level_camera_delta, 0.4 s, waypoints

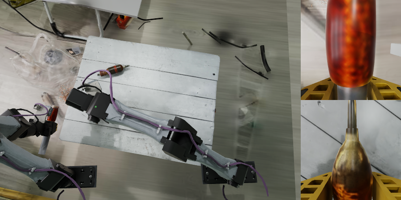R -182 817 205, -16 93 33, 90 0 44, 41. L -461 1013 155, 17 95 27, 97 -12 -19, 29. Camera 874, 1 96 27, 100 -1 0

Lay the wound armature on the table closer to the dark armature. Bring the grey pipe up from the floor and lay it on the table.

R467485531508500518459 L522436500498498494471
